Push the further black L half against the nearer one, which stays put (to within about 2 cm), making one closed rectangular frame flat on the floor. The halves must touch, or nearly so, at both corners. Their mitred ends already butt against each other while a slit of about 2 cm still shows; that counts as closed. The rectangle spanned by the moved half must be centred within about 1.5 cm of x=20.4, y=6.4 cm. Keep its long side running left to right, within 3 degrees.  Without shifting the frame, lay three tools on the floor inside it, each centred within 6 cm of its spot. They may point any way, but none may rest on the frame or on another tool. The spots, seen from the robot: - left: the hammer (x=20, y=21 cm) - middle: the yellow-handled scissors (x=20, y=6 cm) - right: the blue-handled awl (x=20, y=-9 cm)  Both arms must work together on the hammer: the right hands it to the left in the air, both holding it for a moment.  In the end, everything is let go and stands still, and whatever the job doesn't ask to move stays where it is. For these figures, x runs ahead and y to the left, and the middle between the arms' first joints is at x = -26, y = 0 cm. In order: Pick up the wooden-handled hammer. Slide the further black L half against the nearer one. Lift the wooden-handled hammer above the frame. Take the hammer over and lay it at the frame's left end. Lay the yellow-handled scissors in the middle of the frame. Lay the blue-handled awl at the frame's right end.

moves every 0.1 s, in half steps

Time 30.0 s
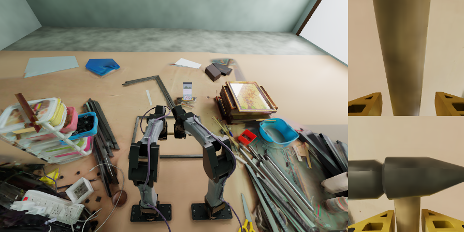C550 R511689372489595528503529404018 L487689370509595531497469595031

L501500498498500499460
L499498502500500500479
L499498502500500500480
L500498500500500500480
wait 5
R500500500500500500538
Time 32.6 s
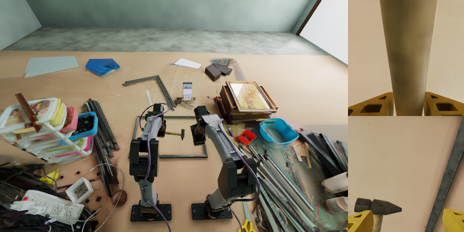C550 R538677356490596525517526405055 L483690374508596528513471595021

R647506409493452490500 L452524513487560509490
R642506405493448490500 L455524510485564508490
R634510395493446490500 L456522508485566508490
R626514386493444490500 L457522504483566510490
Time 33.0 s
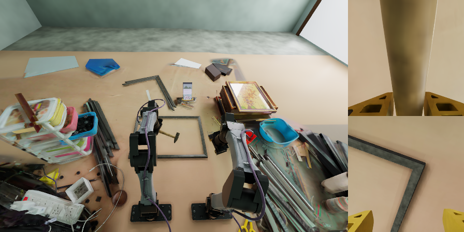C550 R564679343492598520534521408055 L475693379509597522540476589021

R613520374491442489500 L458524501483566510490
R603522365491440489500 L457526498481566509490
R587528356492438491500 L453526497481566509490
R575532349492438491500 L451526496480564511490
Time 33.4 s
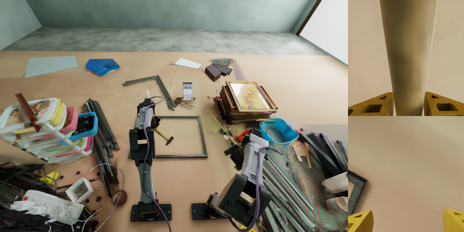C550 R584684323495599514553514416055 L469695385509598515565483574021

R553536343492438491500 L448528493480564511490
R539538341493438490500 L446528491478564512490
R528540337493440490500 L445532490476564512490
R524542336493440490500 L445534490476562512490
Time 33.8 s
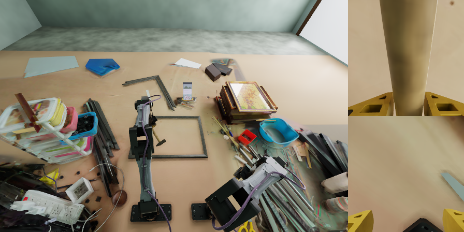C550 R592691297496599510568510428055 L463698390506599510585490552021

R522544338491440487500 L449542483474554511490
R523546340491438487500 L454548479473548509490
R524548365494440486500 L464554473472538504490
R526550387494442484500 L472556473472528502490
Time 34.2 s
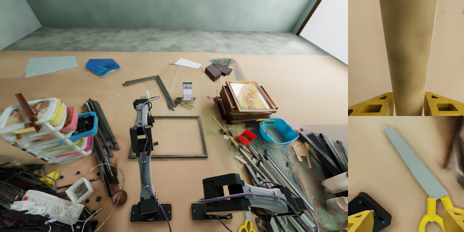C550 R595698272498600507581506441055 L458704393503600503594496533021

R520550423494450486500 L480552469473518501490
R516548444495460488500 L484544468475510499490
R513538462495470490500 L487534467478506498490
R513532470496480493500 L487528467480504498490
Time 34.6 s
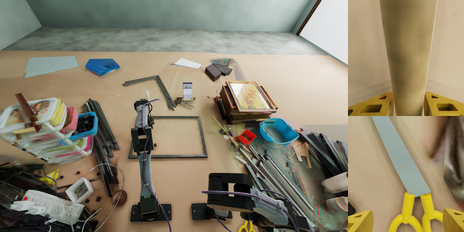C550 R596705264501600505590501457055 L457710393503600499596498528021

R508520479497488495500 L487522467482502499490
R504512487497494497500 L487518467484502499490
R501508490 L487514465484502499490
R498506491 L489514466484502499490
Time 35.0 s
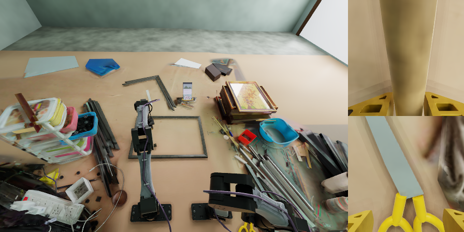C550 R598706263503600504592499461055 L457711393503600498596498528021

R496506493 L489514466484502499490
R495506495 L487514465484500499490
R495506495 L488514469484500498490
R495504495 L493514475488500499490
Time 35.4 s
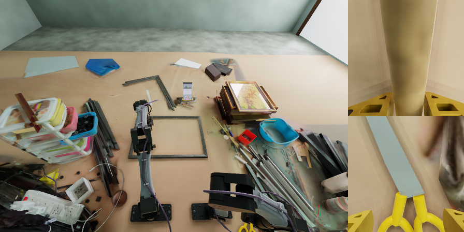C550 R597707262503600504592499461055 L456712391503600493596499528021

R499502496 L498510485492500500490
L504502495
L505498497
L504498499
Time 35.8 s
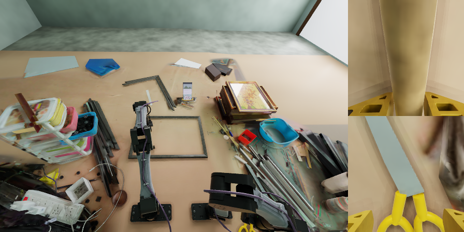C550 R597707262502600504592499460055 L455713389503600491596500528021

L504498499
L504498499
L504498499
L502498501
L501494502
L501494502
L501494502
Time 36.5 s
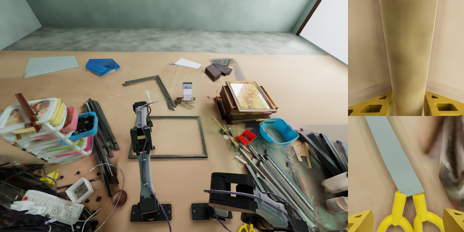C550 R597707262502600504592499460055 L455713389503599490596500528021

R499516496 L499494502502500501538
R497532489502502501500 L499494502502500501538
R497544489 L501496502502500499529
R504546493 L501496504
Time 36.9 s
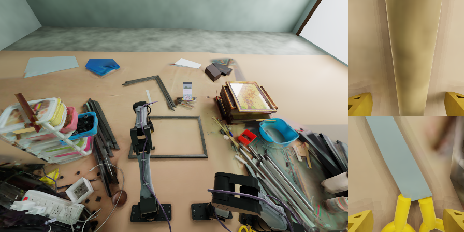C550 R595712260500600504591502459055 L455713388502599489596501528058

R511528499 L501480502
R513514499500500494500 L501466502506500500500
R511502499500500494500 L500438494510500501500
R508500500 L498412485516500502500
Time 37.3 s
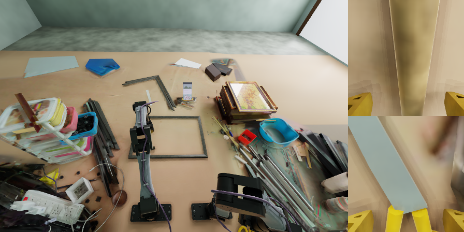C550 R596715260501600504591500459055 L455710386502599489596501528058

L496412491518500503500
L482418489524502505500
L470434483524502505500
L464450473520500504500
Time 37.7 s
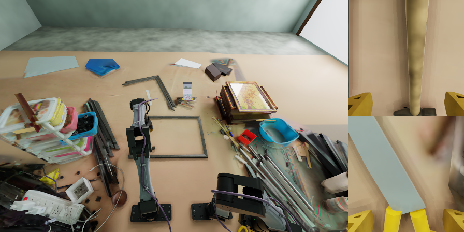C550 R597715260502600504591500459055 L455698380501600494596501527058

L457450483524500505500
L460454493525500507500
L468460497523502507500
L472468502521502506500
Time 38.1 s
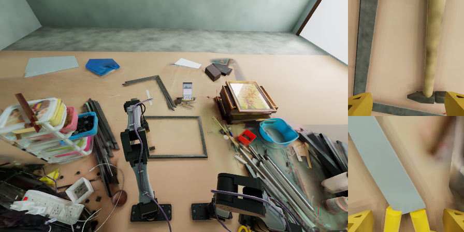C550 R597715260502600504591500459055 L451691374500600500596500528058

L473474507517502505500
L476480510515502504500
L478482510513502504500
L479482509513500504500
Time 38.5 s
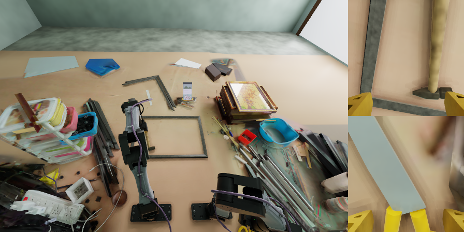C550 R597715260502600504591500459055 L449688372499600504596500528058

L479480509513500504500
L479478507513500504500
L479478507513500504500
L481482509513500504500
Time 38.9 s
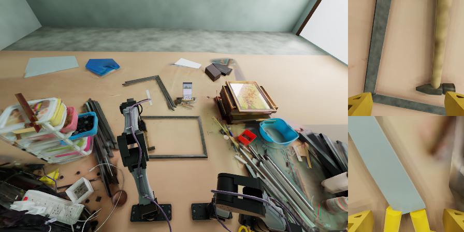C550 R597715260502600504591500459055 L448686370498600505596500528058

L484486514512500503500
L484490518512500503500
L486492519512500503500
L486492519512500503500
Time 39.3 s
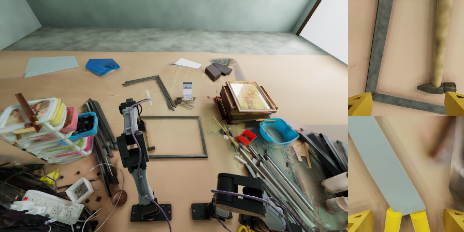C550 R597715260502600505591500459055 L447685370498600506596500528058

L486492519510500503500
L489492516510500503500
L492492512508500502500
L495492509
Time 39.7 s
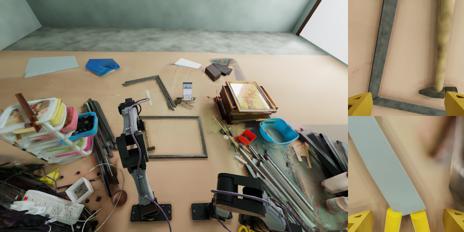C550 R597715260502600505591500459055 L446685371497600509596500528058

L498496506
hold
hold
hold
hold
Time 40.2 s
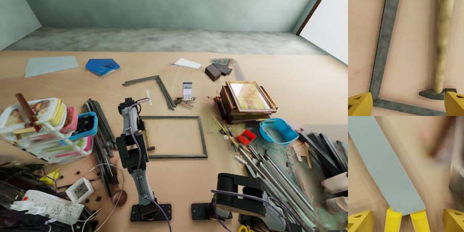C550 R597715260502600505591500459055 L446684372497599510596500528058

R500500500498500499460
R500500500498500499460
R501500498498500499462
R501500498498500499462
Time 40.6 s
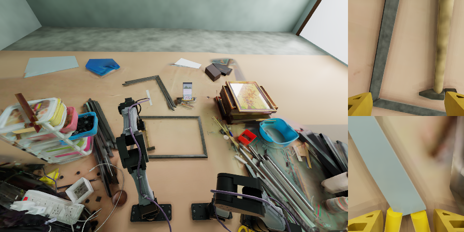C550 R597715260502600505591500459039 L446684372497599510596500528058

R501500498498500499462
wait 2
R502484509
R503470520
R505442541
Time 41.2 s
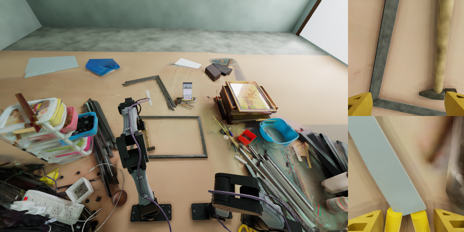C550 R597713262505600504592497461039 L446684372497599510596500528058

R505418555
R504414551500506506490
R497426541500510508490
R484456520501512513490
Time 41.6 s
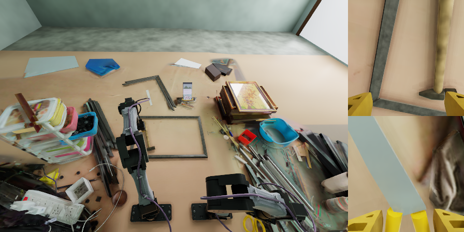C550 R601702270507600504592495462039 L446684372497599510596500528058

R479476509501510513490
R485484502499508510490
R492484500498504506490
R496484499
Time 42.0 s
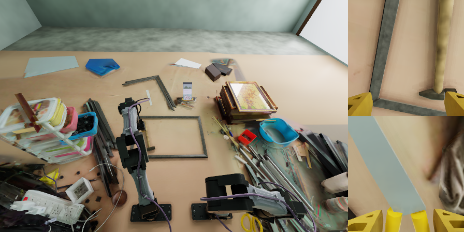C550 R599702271503600505591499459039 L446684372497599510596500528058

R498484499
R500486500
R500492500
R498496499
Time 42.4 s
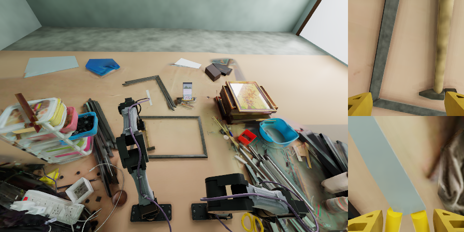C550 R599700271503600505591499459039 L446684372497599510596500528058

hold
hold
hold
hold
R493498519
